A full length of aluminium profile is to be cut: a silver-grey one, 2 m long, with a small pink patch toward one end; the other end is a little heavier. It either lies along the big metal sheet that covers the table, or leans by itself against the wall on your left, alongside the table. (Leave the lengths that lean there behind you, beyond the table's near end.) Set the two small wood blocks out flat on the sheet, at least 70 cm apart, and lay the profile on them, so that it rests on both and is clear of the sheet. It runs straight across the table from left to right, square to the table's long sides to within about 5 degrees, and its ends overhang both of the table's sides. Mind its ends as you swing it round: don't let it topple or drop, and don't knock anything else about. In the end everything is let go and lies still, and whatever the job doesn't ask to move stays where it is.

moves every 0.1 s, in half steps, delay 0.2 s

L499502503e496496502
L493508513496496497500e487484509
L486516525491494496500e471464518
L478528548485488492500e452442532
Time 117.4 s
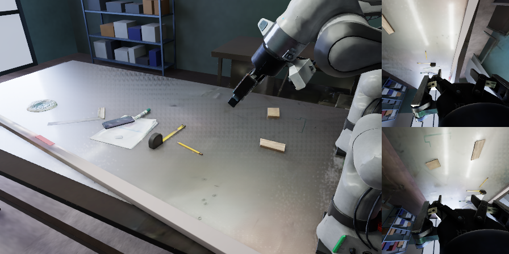C529 R619577581458588523449499414088e742534495 L532573429455586525450499413088e671534371

L468540571479486491500e427420546
L458554597474484489500e401402561
L457568624471486488500e375390575
L462588651471488488500e353390589
L474610677473492487500e335396603
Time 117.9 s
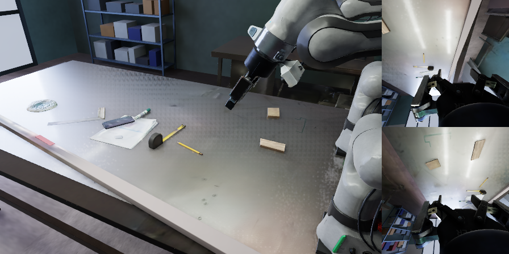C529 R619577581458588523449499414088e742534495 L530582440458590511457491410088e662526378

L496632697476496485500e323410614
L525652713480498483500e317428624
L556668721484502483500e315448629
L543620663491502487500e361470596
L569626660496504484500e365486596
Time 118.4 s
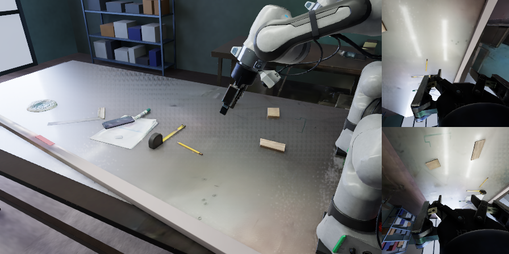C529 R619577581458588523449499414088e742534495 L534607474466594496459481411088e638512395

L596630660500504482500e369502599
L639646673502504478500e366514607
L614610634502502483500e397516584
L634612630502502478500e397526591
L643606621504500478500e401536591
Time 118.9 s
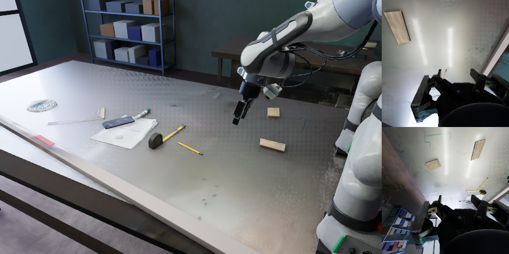C529 R619577581458588523449499414088e742534495 L556633503478597495454485412088e615510413

L664600622507500476500e402542588
L673590614508498473500e404548584
L661574598508498473500e414548573
L624552577506496477500e430544560
L578532554505496484500e449534541
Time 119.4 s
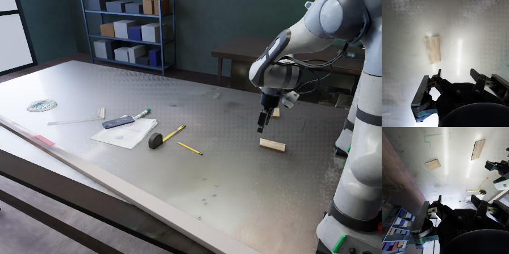C529 R619577581458588523449499414088e742534495 L587651521493600498452495412088e601515427

L537516535504496491500e467520524
L510504524
L499498514
L495494512
L496494509
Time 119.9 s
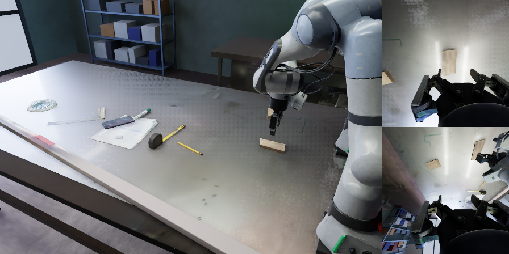C529 R619577581458588523449499414088e742534495 L597655527501600499453500412088e594520433

L496496509
L498496508
L498498505
hold
hold
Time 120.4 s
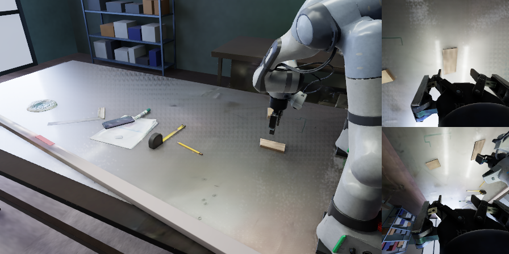C529 R619577581458588523449499414088e742534495 L597655528500600500454500411088e594520433

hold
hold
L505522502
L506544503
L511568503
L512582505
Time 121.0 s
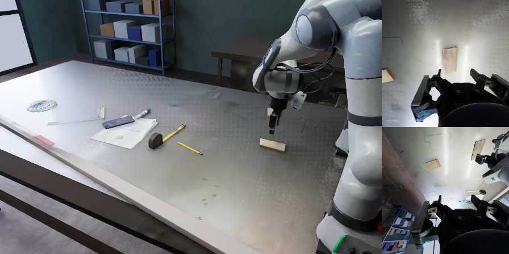C529 R619577581458588523449499414088e742534495 L597656528499600501454500411088e592521434

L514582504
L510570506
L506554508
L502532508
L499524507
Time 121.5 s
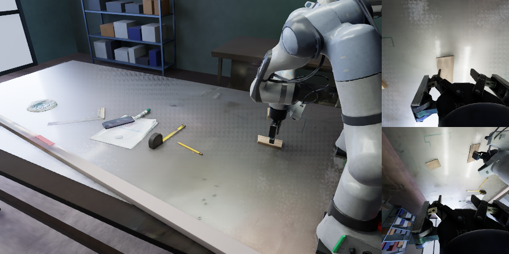C529 R619577581458588523449499414088e742534495 L599669528501600500454501411088e587526440

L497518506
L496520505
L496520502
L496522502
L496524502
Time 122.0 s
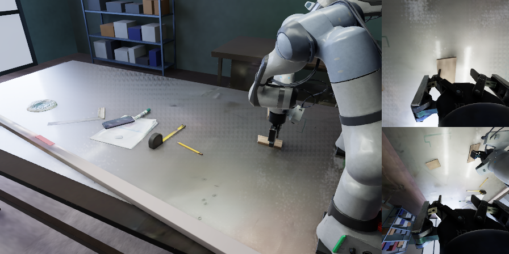C529 R619577581458588523449499414088e742534495 L599673529501600500454501411088e585530443

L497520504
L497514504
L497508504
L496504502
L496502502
